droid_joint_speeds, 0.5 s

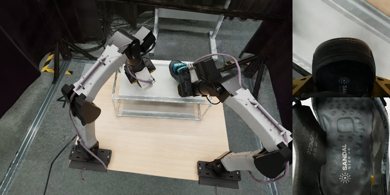R joints 37 78 81 -58 6 14, 285 -112 267, 51 28 -81, 39 -92 -7, 58. L joints -35 105 125 -92 2 111, 303 94 298, 24 -20 -95, -52 80 -30, 64. Camera -182 39 904, 52 4 -85, 11 -99 3

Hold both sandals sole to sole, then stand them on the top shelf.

[-0.27, 0.28, 0.17, -0.13, -0.17, -0.32, 0.81, -0.03, 0.39, 0.26, -0.08, -0.05, 0.01, 0.74]
